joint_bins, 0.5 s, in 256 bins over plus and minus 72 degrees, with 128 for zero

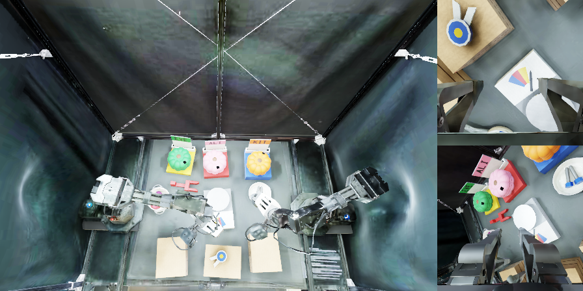R joints 25 -20 12 -40 84 -28, -2 -143 332, 49 44 -75, -40 -65 -64, 23. L joints -8 11 -5 -10 76 123, -89 27 189, -18 -10 -98, 63 75 -19, 64. Camera -227 4 1244, 44 0 -90, 1 -100 1

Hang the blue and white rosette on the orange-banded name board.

128 128 128 128 128 128 95 106 147 102 141 144 161 254
